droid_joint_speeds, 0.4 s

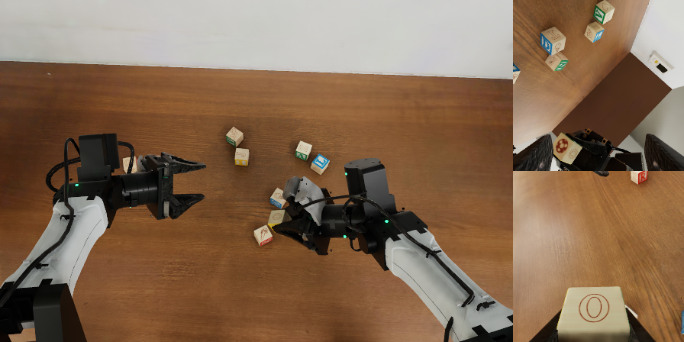R joints 18 87 50 -14 -50 -32, 292 -12 159, 12 85 -52, 95 -25 -20, 30. L joints 7 92 55 -23 61 -73, 355 146 179, 36 -84 -41, 71 -4 70, 61. Camera 37 26 906, 43 1 -90, 5 -100 1

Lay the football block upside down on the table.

[0.23, 0.06, 0.18, -0.37, 0.36, -0.15, 0.82, 0.19, 0.24, 0.34, -0.45, -0.18, 0.09, 0.40]
